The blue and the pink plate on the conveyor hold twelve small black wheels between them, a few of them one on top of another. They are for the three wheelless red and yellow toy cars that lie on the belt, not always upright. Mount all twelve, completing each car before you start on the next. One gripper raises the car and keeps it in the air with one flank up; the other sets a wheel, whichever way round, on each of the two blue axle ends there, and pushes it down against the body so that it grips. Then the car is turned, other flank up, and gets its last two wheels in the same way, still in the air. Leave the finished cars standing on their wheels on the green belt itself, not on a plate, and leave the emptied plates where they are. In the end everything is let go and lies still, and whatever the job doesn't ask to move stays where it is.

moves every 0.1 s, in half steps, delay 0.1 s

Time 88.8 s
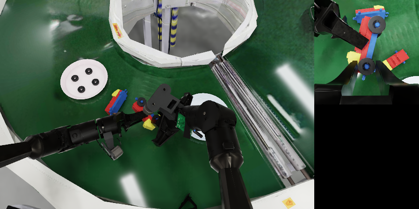C565 R496660310452582531445499416027 L492662317593514535519402489031

L502496499
L502496499
L502496499
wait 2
R502500499500498500514
R504500499500500500512
R503498497500500500509
R505494496
R506492498
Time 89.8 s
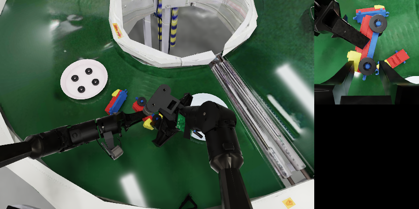C565 R497660309452582531445500416037 L492661317593513535518402488031

R508488500
R518466491
R526444482499500498500
R561450489495522495500
R593468497490546492500 L498506501
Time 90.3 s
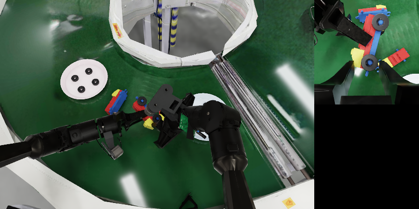C565 R498656307452583529446499416037 L492661317593512535517402488031

R626506505485574490500 L498506501
R645536508483590490500 L498506501
R656552502487598489500 L500506500
R659552498491602490500 L500506500
